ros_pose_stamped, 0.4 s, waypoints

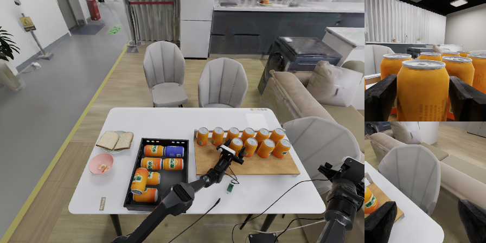R 247 -544 291, 61 -67 -44, -73 -69 4, 83. L 498 -224 129, 77 -62 15, -62 -78 0, 65. Camera -82 75 895, 70 0 -71, 1 -100 1
right_pose: {position: {x: 0.2468, y: -0.5437, z: 0.2907}, orientation: {x: 0.782, y: -0.325, z: 0.481, w: 0.226}}
right_gripper: {position: 0.0825}
left_pose: {position: {x: 0.4976, y: -0.2242, z: 0.1287}, orientation: {x: 0.615, y: -0.216, z: 0.717, w: 0.249}}
left_gripper: {position: 0.0653}

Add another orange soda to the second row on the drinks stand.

right_pose: {position: {x: 0.2467, y: -0.5438, z: 0.2907}, orientation: {x: 0.782, y: -0.326, z: 0.481, w: 0.225}}
right_gripper: {position: 0.0827}
left_pose: {position: {x: 0.4986, y: -0.2230, z: 0.1341}, orientation: {x: 0.607, y: -0.212, z: 0.724, w: 0.249}}
left_gripper: {position: 0.0239}
